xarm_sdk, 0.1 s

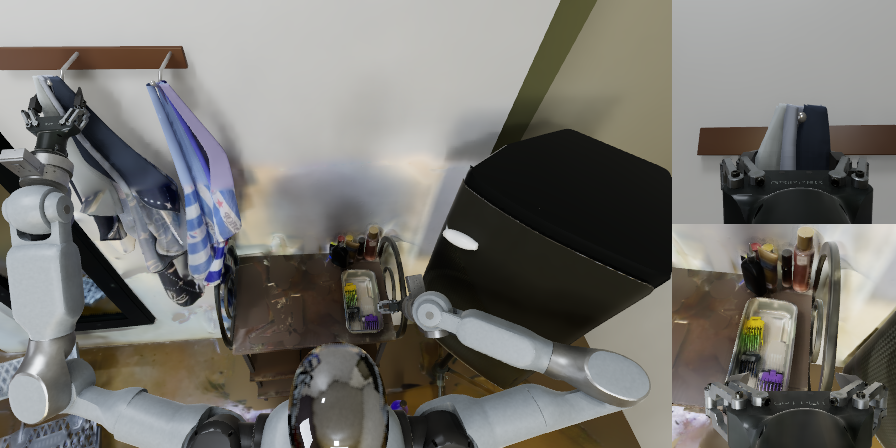R 410 -212 228, 53 10 -84, 18 -98 -1, 102. L 630 603 825, 93 13 34, 14 -99 0, 78. Camera -112 21 1235, 65 -4 -76, -3 -100 3
right.set_servo_cartesian([410.5, -212.2, 228.4, -179.3, -32.7, 9.8])
right.set_gripper_position(850)
left.set_servo_cartesian([630.3, 603.3, 825.1, 0.2, -69.9, -172.4])
left.set_gripper_position(649)

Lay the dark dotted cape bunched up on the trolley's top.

left.set_servo_cartesian([586.0, 600.2, 829.4, -0.4, -69.6, -172.0])
left.set_gripper_position(315)
